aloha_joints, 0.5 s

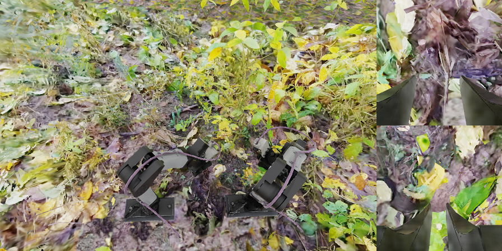R joints -45 74 37 -56 -38 -97, 176 -299 416, 41 46 -79, 77 -64 2, 16. L joints -49 91 39 -14 4 9, 186 10 359, 21 -35 -91, -86 -52 0, 53. Camera -177 37 1361, 53 0 -85, -4 -100 -3
[-0.850, 1.587, 0.677, -0.247, 0.067, 0.163, 0.61, -0.789, 1.294, 0.654, -0.985, -0.661, -1.696, 0.19]

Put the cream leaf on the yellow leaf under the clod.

[-0.609, 1.331, 0.563, -0.390, 0.181, 0.379, 0.61, -0.462, 1.188, 0.476, -0.761, -0.617, -1.389, 0.17]
